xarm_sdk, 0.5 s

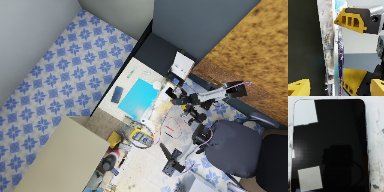R 266 -172 13, 56 -10 -82, -17 -99 0, 92. L 171 -145 8, 99 -17 0, 0 -1 100, 55. Camera 389 137 1120, 9 -14 -99, -84 -54 0
right.set_servo_cartesian([265.6, -171.8, 13.1, 179.9, -34.4, -9.8])
right.set_gripper_position(840)
left.set_servo_cartesian([170.8, -144.9, 7.5, 90.1, -0.6, 80.4])
left.set_gripper_position(506)

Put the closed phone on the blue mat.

right.set_servo_cartesian([266.7, -167.9, 9.9, 179.9, -34.5, -10.0])
right.set_gripper_position(773)
left.set_servo_cartesian([170.8, -144.9, 7.2, 90.1, -0.6, 80.4])
left.set_gripper_position(510)
